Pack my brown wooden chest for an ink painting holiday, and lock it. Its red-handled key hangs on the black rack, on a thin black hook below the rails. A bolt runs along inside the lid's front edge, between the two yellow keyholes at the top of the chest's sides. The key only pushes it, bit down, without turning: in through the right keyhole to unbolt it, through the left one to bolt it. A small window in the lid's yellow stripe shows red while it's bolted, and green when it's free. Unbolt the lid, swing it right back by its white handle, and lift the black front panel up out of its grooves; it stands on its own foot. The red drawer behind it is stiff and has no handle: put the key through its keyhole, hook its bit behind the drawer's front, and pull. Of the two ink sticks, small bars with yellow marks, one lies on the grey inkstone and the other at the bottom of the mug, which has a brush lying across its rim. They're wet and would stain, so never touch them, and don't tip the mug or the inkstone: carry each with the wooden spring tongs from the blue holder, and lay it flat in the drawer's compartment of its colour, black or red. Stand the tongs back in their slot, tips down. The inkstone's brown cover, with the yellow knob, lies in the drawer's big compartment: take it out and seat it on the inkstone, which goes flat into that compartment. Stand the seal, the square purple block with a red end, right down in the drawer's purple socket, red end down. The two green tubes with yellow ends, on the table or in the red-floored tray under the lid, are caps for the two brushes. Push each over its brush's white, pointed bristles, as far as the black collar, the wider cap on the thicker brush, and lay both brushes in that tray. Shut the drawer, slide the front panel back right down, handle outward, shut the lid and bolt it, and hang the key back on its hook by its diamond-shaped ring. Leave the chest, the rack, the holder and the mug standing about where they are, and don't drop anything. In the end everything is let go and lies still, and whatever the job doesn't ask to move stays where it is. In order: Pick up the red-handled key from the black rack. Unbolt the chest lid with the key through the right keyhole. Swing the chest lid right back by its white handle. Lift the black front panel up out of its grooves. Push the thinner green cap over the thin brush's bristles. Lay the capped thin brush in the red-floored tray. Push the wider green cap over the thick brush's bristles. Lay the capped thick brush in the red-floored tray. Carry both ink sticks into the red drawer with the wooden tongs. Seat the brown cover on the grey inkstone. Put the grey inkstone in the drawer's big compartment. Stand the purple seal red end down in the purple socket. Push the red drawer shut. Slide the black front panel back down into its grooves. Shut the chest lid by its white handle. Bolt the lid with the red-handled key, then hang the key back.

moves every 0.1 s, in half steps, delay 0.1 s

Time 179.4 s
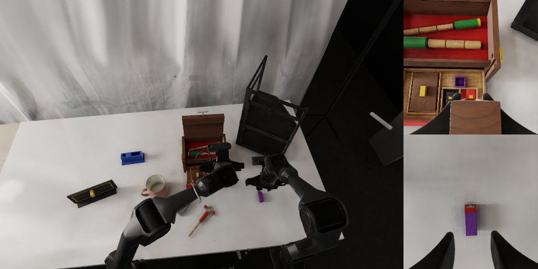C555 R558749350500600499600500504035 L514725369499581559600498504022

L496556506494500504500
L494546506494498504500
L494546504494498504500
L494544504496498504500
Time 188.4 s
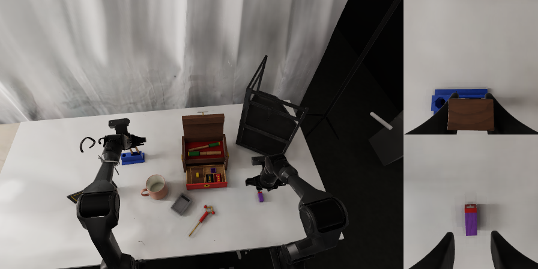C555 R558749350500600499600500504035 L418729402493583555599501510026

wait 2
L502504500500500502500
L504510502500502504500
L502512502
L504516500
L504518500
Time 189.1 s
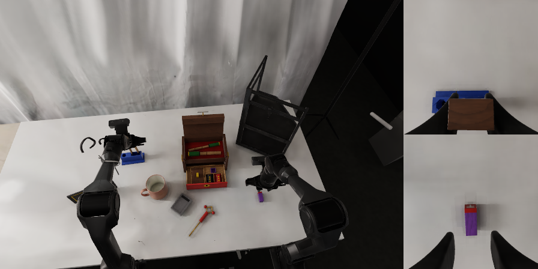C555 R558749350500600499600500504035 L417730403493582556599502510026

L504522498
L504526496
L504532494494500502500
L505536492492500501500
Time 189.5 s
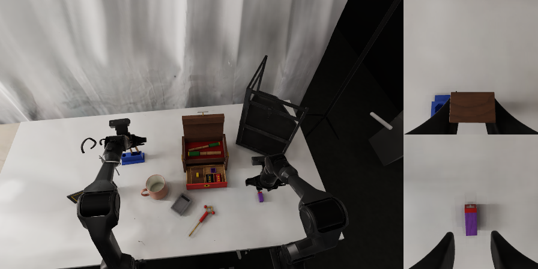C555 R558749350500600499600500504035 L418730404493581559600502509026

L503542490492500501500
L503546488490500501500
L503550486488500501500
L500500500500500500500
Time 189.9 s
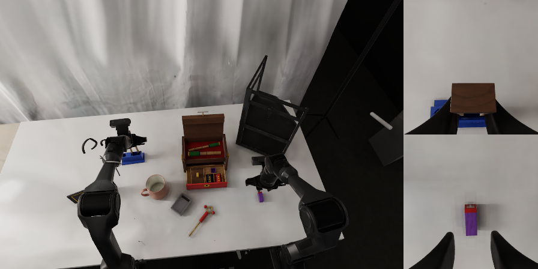C555 R558749350500600499600500504035 L418730406492579561600503509026

L500500500
L500506498
L500506498
L501502492494500500500
L501498486490500499500
L501496480486500501500
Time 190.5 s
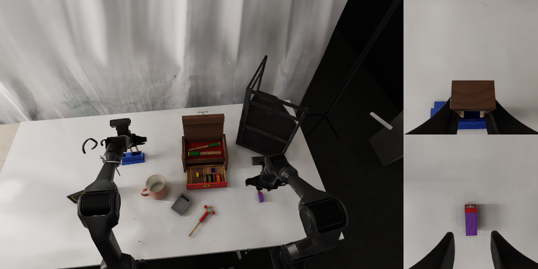C555 R558749350500600499600500504035 L418730405492579560600503509026

L504494476484498501500
L503490484490498499500
L503490490494500500500
L502492494
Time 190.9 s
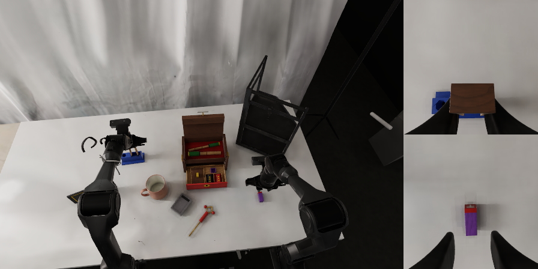C555 R558749350500600499600500504035 L418730403492583555600504509026

L502492494
L502492496
L502492496
L502492496
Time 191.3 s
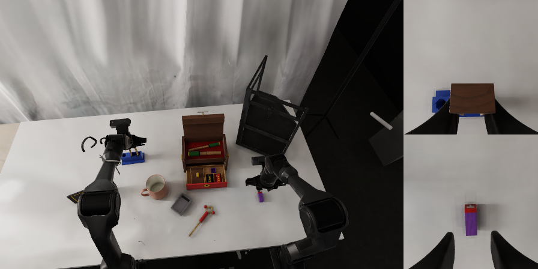C555 R558749350500600499600500504035 L418730403492584554600504509026

L502492498
L502492500
L502494502
L502494502
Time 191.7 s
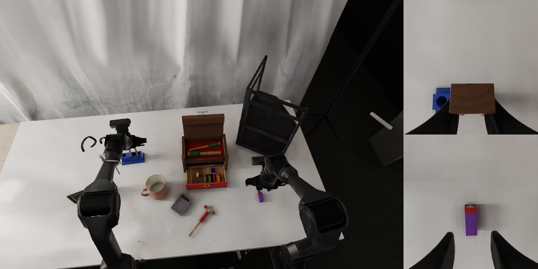C555 R558749350500600499600500504035 L418730402492584554599504509026

L502496502
L502496502
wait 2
L500502504514500499500
L500504506530500498500
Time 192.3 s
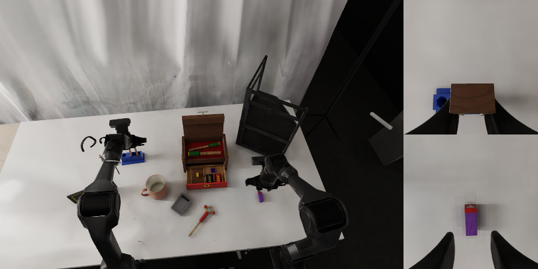C555 R558749350500600499600500504035 L418729402492583555600504509026

L500512506526500498500
L500518504514500497500
L498520502
L498522498
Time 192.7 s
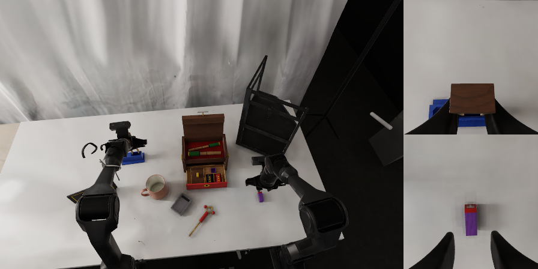C555 R558749350500600499600500504035 L418730403493576565600502509026

L496528498
L496532496
L496536496
L496540494
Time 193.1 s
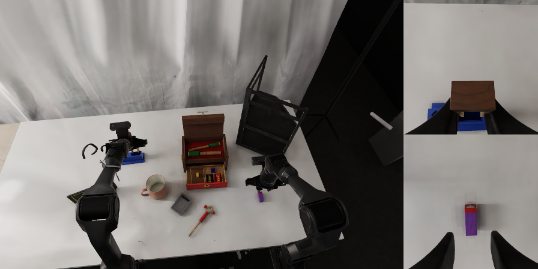C555 R558749350500600499600500504035 L418730404493574567600502509026

L497546492494498500500
L497548492492498499500
L497554490490498499500
L497560490490498499500
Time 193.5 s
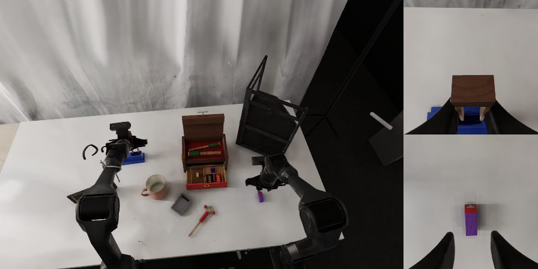C555 R558749350500600499600500504035 L418730405493572569600501509026

L497562488488498499500
L497568484486498499500
L497574482484498499500
L497576480484498499500
